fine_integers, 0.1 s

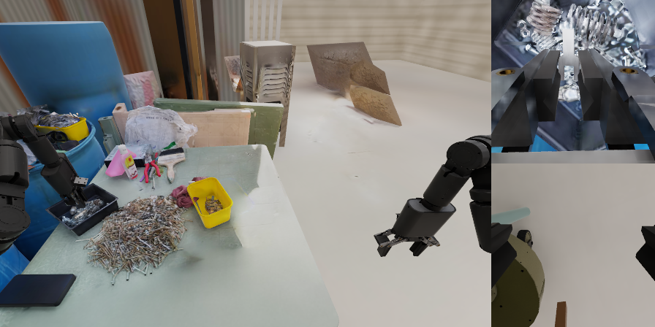R 459 -433 65, 2 -3 -100, -1 -100 3, 78. L 671 601 61, 18 12 -98, -95 -24 -20, 13. Base. Camera 114 0 626, 82 0 -58, 0 -100 0
45906,-43288,6514,31135,-85,278,7760,67107,60108,6056,-23235,17892,-939,1291,0,0,0

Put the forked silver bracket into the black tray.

45890,-43301,6512,31130,-82,276,7760,67007,60022,5220,-23245,18010,-857,3868,0,0,2
